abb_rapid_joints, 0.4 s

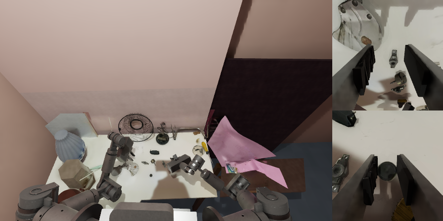R joints 129 -73 -133 -95 14 80 29, 479 -94 52, 60 35 -72, 50 -87 0, 21. L joints 47 103 -85 -83 -6 125 -111, 463 218 88, -6 -30 -95, 98 -21 0, 32. Camera -86 -64 1299, 65 2 -76, 3 -100 -1
T_ROB_R: MoveAbsJ [129.4,-73.1,-133.4,-94.6,14.0,79.7,28.8], vmax, fine, tool0;
T_ROB_R: g_MoveTo 21.1;
T_ROB_L: MoveAbsJ [47.0,102.6,-85.3,-82.6,-6.1,124.7,-111.0], vmax, fine, tool0;
T_ROB_L: g_MoveTo 32.3;

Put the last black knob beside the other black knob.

T_ROB_R: MoveAbsJ [128.6,-82.6,-146.6,-93.9,12.6,76.5,30.4], vmax, fine, tool0;
T_ROB_R: g_MoveTo 18.3;
T_ROB_L: g_MoveTo 31.8;
